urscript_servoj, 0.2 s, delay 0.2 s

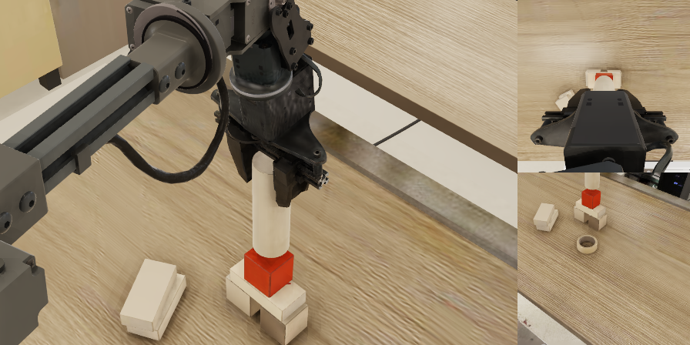R joints 15 9 -4 -1 78 16, 344 87 163, 12 -1 -99, -1 -100 1, 29. Camera 36 -192 576, 52 49 -70, 69 -73 0
servoj([0.2698, 0.1583, -0.0655, -0.0231, 1.3537, 0.2775])
rq_move(114)

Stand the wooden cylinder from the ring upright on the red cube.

servoj([0.2709, 0.1738, -0.0421, -0.0226, 1.3321, 0.2769])
rq_move(165)
